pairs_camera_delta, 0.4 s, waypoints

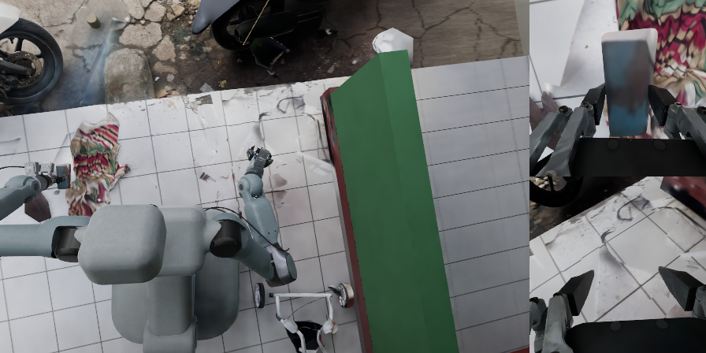R -13 -128 1467, 16 -56 82, 90 42 11, 81. L -957 1 1438, -13 -14 98, 99 -4 13, 48. Camera 1683, 14 -4 -99

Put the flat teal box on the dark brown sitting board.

R: position x=+0 y=+0 z=+0 rotation rx=+0.0 ry=+0.1 rz=-0.1 grip=-1 | L: position x=-134 y=+108 z=+7 rotation rx=+1.2 ry=-0.9 rz=-10.7 grip=-44
